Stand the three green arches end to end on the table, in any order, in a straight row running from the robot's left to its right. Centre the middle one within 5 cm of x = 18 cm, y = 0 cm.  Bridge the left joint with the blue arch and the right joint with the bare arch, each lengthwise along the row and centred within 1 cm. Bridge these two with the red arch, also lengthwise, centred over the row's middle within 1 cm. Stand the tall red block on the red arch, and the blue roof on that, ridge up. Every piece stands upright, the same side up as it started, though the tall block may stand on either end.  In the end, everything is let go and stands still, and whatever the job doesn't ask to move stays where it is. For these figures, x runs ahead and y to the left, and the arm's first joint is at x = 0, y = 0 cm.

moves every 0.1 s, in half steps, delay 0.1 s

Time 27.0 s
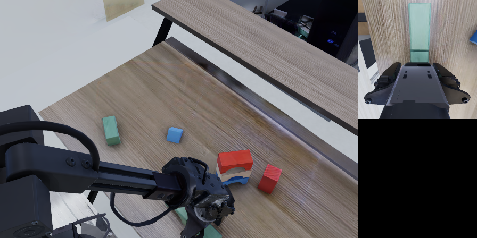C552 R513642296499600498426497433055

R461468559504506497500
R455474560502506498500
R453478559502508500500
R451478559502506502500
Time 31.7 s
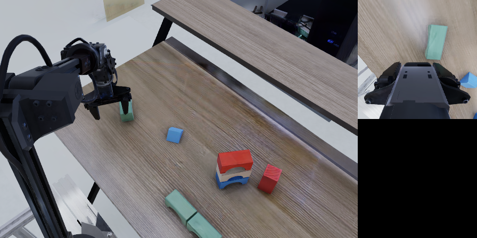C552 R465637359499600500404499473055

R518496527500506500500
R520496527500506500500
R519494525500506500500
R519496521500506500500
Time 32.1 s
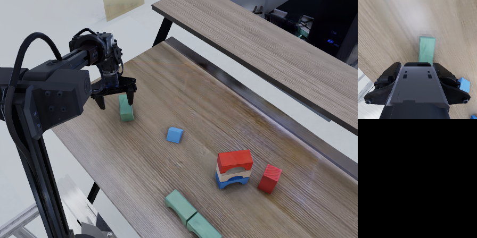C552 R468636365499600501403499476055

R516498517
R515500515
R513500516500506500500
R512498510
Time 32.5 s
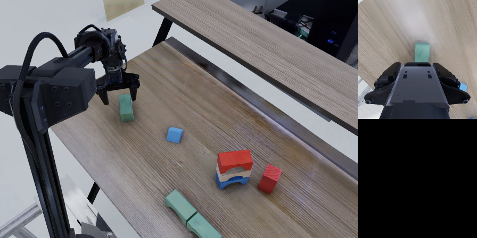C552 R469637368499600501403499478055

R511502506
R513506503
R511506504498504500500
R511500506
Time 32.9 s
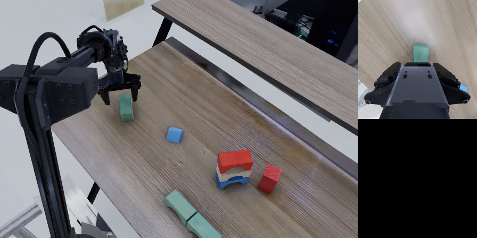C552 R469638369499600500402499479055

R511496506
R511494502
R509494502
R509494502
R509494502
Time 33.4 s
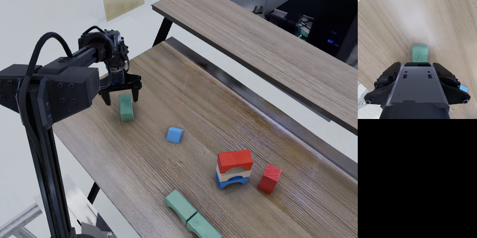C552 R469639369499600500402499479055

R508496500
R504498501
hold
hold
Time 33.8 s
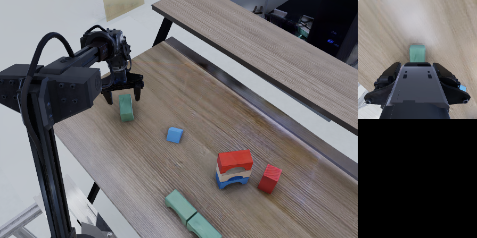C552 R471638370499600500402499480055

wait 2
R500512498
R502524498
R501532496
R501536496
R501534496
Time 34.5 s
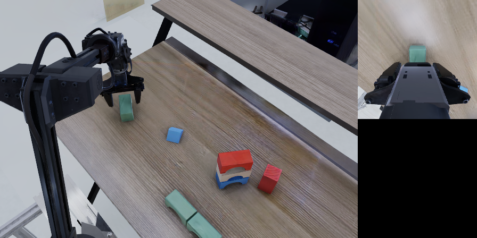C552 R471641369499600499402499480055

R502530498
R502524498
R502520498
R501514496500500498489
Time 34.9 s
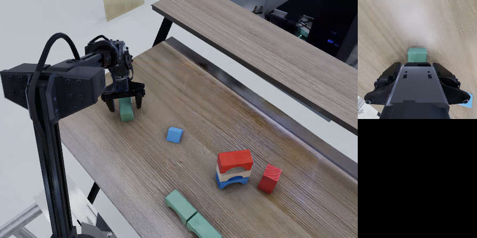C552 R471645369499600499402499480055

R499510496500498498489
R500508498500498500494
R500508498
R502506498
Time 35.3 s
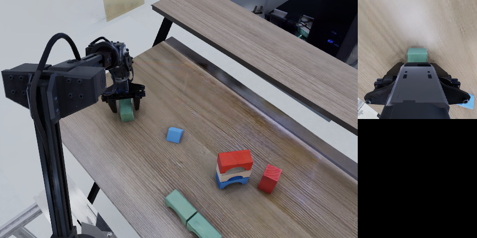C552 R471646369499600498402498481046

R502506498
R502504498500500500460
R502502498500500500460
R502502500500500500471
